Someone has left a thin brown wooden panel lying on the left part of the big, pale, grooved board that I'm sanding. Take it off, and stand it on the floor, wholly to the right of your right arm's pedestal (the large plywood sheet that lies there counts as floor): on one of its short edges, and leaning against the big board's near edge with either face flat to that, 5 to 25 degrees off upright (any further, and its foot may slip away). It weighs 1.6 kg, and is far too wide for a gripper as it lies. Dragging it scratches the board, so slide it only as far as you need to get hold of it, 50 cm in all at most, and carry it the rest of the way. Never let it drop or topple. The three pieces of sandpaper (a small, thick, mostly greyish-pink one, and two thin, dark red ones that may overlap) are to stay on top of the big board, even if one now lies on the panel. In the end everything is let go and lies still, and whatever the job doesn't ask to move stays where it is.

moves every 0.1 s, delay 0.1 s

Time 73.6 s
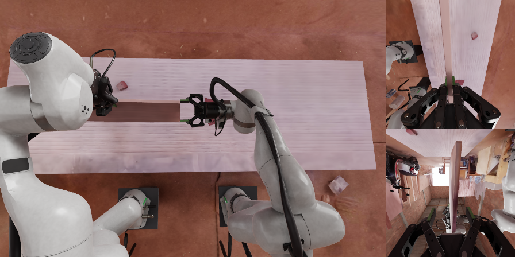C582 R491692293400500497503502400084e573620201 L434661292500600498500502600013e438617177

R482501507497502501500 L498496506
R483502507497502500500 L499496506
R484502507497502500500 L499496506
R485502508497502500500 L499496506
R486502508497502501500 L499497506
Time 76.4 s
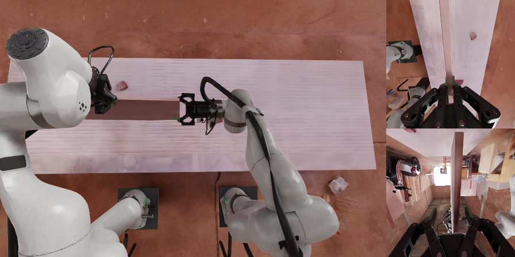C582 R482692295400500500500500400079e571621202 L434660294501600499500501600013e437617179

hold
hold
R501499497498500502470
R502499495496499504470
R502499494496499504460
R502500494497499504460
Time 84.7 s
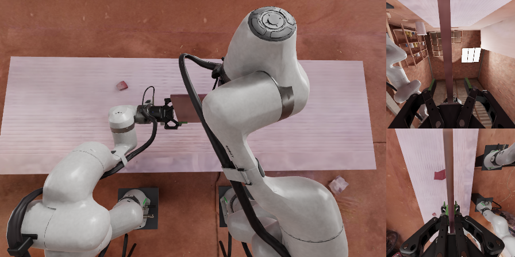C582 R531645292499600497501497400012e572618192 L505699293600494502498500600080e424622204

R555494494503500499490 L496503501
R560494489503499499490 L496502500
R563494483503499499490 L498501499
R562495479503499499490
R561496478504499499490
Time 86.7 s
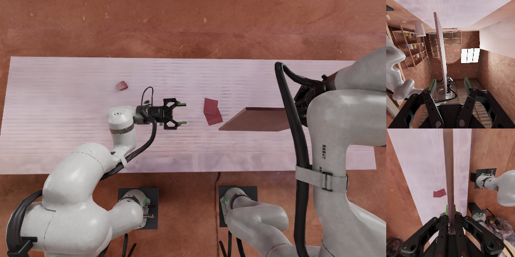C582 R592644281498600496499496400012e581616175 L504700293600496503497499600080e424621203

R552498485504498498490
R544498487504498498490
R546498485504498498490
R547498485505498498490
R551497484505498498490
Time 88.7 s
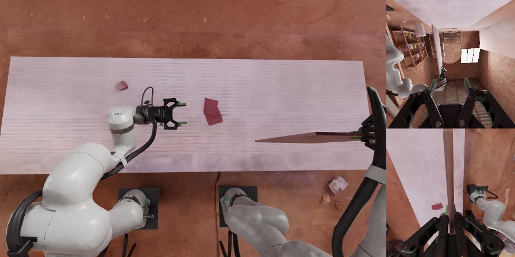C582 R647646261497600497499497400012e587617171 L504700292600496503497499600080e424621203

R538498467501497497490
R531498472501497497490
R527499465501497497490
R522499460501498497490
R520500453501497498490
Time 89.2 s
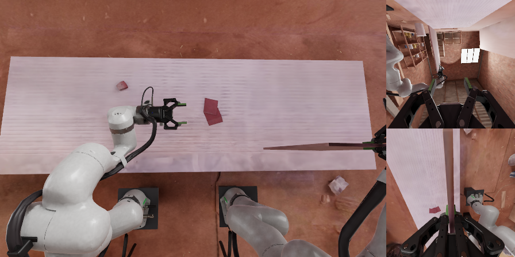C582 R658647252498600496498496400012e587617169 L504700292600496503497500600080e424621203

R514500459502497498490
R512502455502497498490
R511503453502496498490
R513505449501496498490
R510504457501496498490
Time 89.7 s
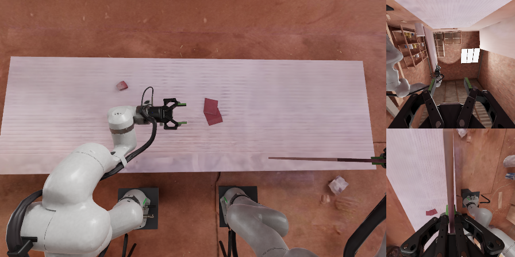C582 R663647238498600495498495400012e587618164 L504700292600496503497500600080e424621203

R511505456501496498490
R511505455501496498490
R513505452501496498490
R511504460501496498490
R511507458501496498490
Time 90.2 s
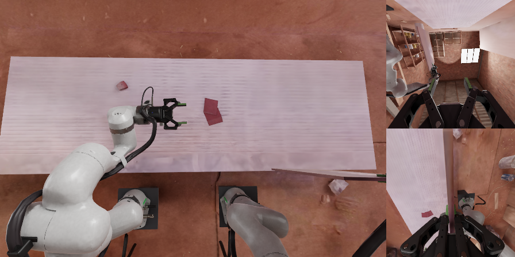C582 R669649223498600493497493400012e585619157 L504700292600496503497500600080e424621203

R511510458501495498490
R512514455500495498490
R509512463501495497490
R509520468501495497490
R509529473501495497490
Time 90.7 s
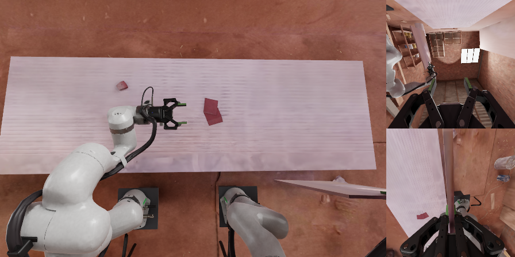C582 R673653209496600491497491400012e584620151 L504700292600496503497500600080e424621203

R510537475501495497490
R508531481501495497490
R505535488501495497490
R502538495501495497490
R501544500501494497490
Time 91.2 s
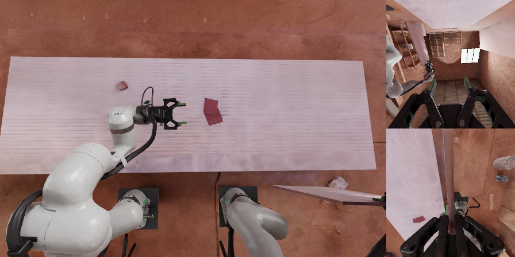C582 R676665203495599490497490401012e583622147 L504700292600496503497500600080e424621203

R500536501501495497490
R499538502501495497490
R498539503501496497490
R498543504501497497490
R497534503501497497490
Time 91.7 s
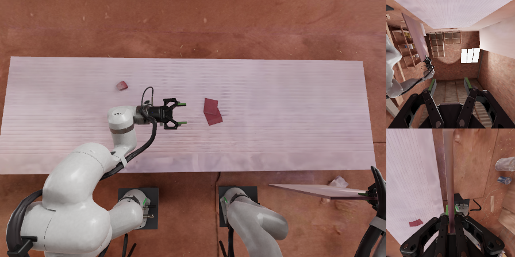C582 R677680205495599489499489401012e582622146 L504700293600496503497500600080e424621203

R496536503501497497490
R496538504501497497490
R497543505501497497490
R498535503501497497490
R498537504500497498490
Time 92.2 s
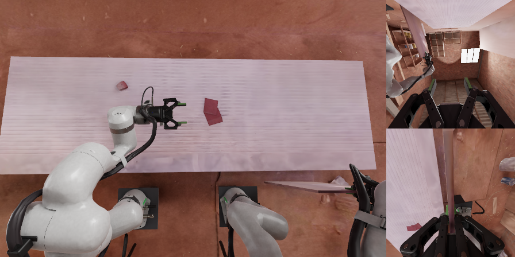C582 R676695207495599489499489401012e583622146 L504700293600495503497500600080e424621203

R498538504
R499543506
R500536506499498498490
R500538507498498498490
R500540508498498499490
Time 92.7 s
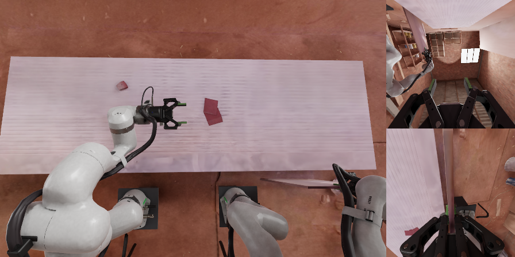C582 R676709209495599489499489401012e584622147 L504700293600495503497500600080e424621203

R500545509498497499490
R500537507498497499490
R499539507498498499490
R498541507
R498545508
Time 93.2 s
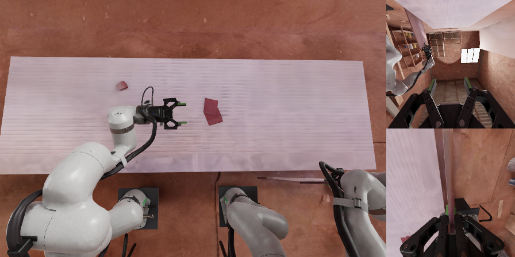C582 R677723211495599487499487401012e587620153 L504700293600495503497500600080e424621203

R497536507
R496536507499498501490
R495536507
R495533506
R494531505
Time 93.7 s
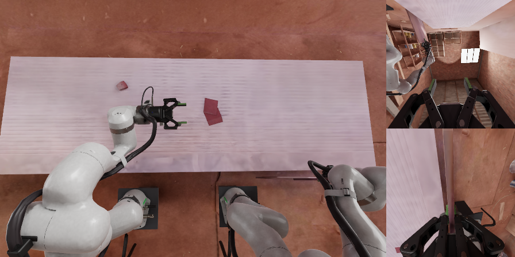C582 R678736213497599485499485401012e591619161 L504700293600495503497500600080e424621203

R493528504
R493527502502498502490
R492526502502498502490
R492526501502497503490
R492527501502497503490
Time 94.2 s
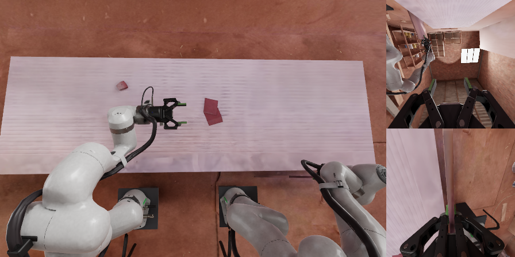C582 R678744214497599484499484401012e593618169 L504700293600495503497500600080e424621203

R492527501502497503490
R493522504501498502490
R493517508500498502490
R494514512499498502490
R495514513498499502490
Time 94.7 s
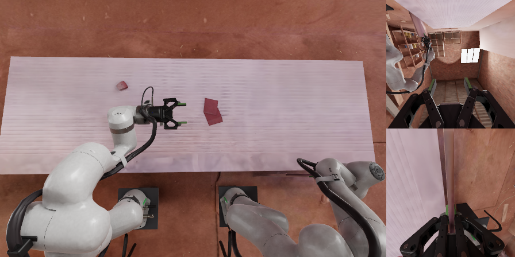C582 R677749217496599483500483401012e595618176 L504700293600495503497500600080e424621203

R496514513497499502490
R495514508497499502490
R495513505497499502490
R495513502497499502490
R494513500498500502490
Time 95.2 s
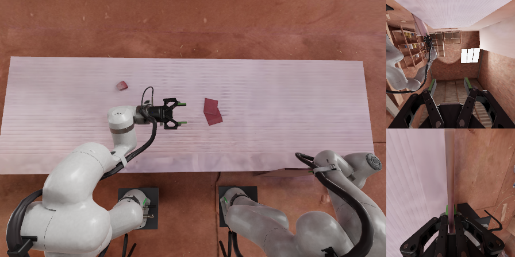C582 R677750223497598480501480402012e595619184 L504700293600495503497500600080e424621203

R494513500498500502490
R494513501498500502490
R494513501498501502490
R494512499
R494512497
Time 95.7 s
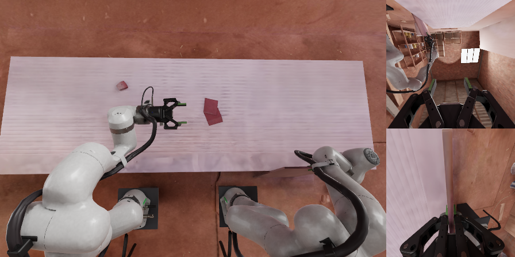C582 R677750225497597478501478403012e595619187 L504700293600495503497500600080e424621203

R494511497
R494511497
R494511497
R494511497
R494511497
R494511497
R494511497500501502540
R494511497500501502540
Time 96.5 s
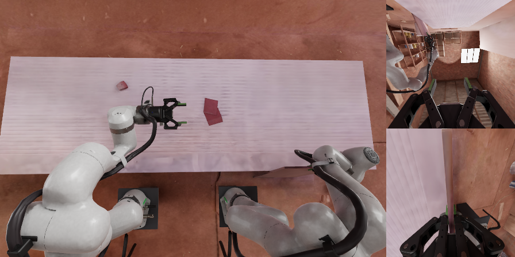C582 R677750225497597477501477403012e596619188 L504700293600495503497500600080e424621203

R494511497500501502540
R490514494500501503540
R485518490499501504530
R485518489499500504517
R485517489499500503500
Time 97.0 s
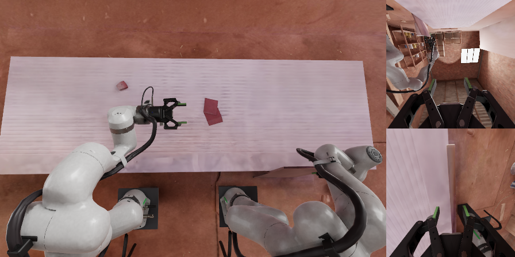C582 R679749227498597478500478403069e596619189 L504700293600495503497500600080e424621203

R486516490500500503500
R486515491500500503500
R486515491500500503500
R486515491500500503500
R486515491500500503500
R486515491500500503500
R488513492
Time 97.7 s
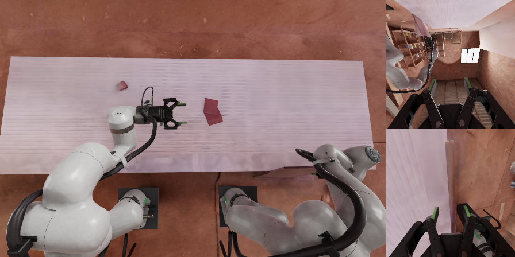C582 R677751226497597477500477403070e596619190 L504700293600495503497500600080e424621203

R493498497
R499483502
R502462508
R502445511
R501432514
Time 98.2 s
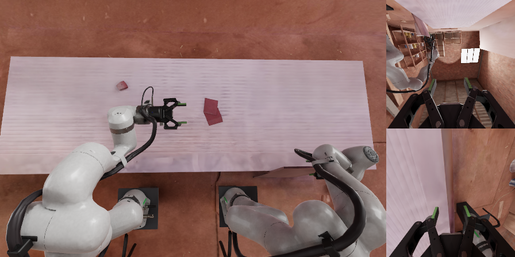C582 R677748226495597476501476403070e595619188 L504700293600495503497500600080e424621203

R501425513
R500431509
R500440505
R499459499
R499475495
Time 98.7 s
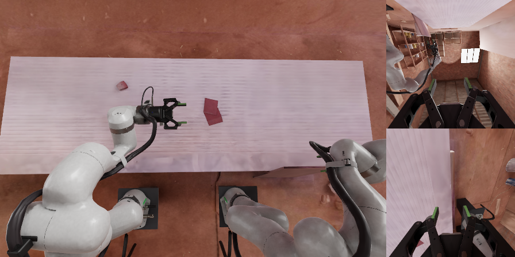C582 R677727233494597478501479402070e594618180 L504700293600495503497500600080e424621203

R499486493
R500490492
R500490492
R500490492
R500490492
R500490492
R500490492
R499491494
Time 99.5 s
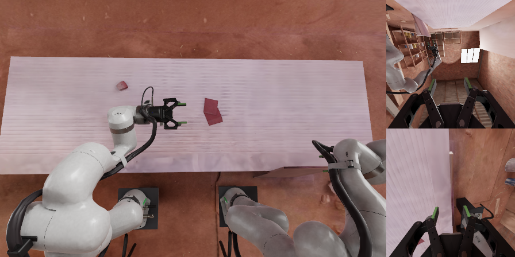C582 R677726232494597477501477403070e594618177 L504700293600495503497500600080e424621203

R499492496
R498495498
R498498499
hold
hold
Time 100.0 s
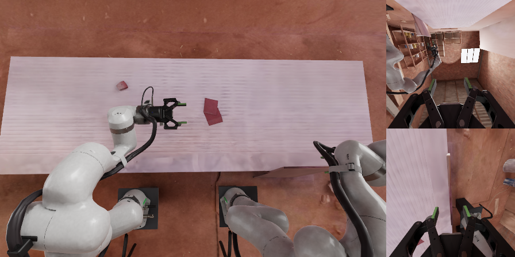C582 R677724231495597477500477403070e593618175 L504700293600495503497500600080e424621203

R498501499
R498501499
R498501499
hold
hold
hold
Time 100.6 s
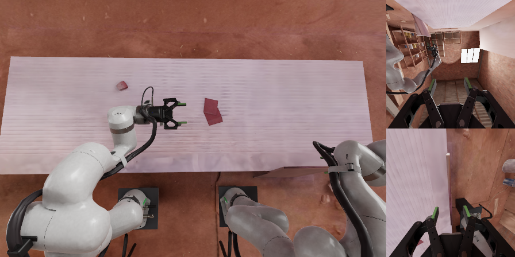C582 R677724231495597477501477403070e593618175 L504700293600495503497500600080e424621203

hold
hold
hold
hold
hold
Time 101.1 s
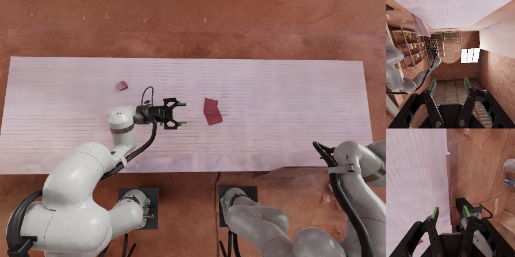C582 R677724231495597477501477403070e593618174 L504700293600495503497500600080e424621203

hold
hold
hold
hold
hold
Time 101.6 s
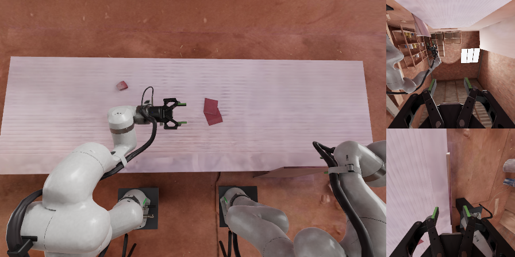C582 R677724231495597477501477403070e593618174 L504700293600495503497500600080e424621203

hold
hold
hold
hold
hold
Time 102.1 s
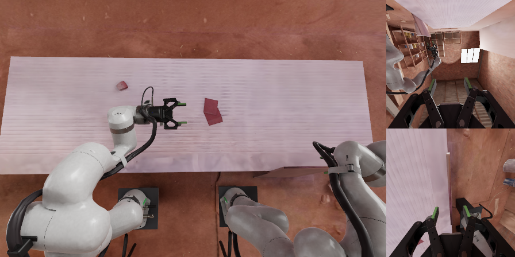C582 R677724231495597477501477403070e593618174 L504700293600495503497500600080e424621203

done
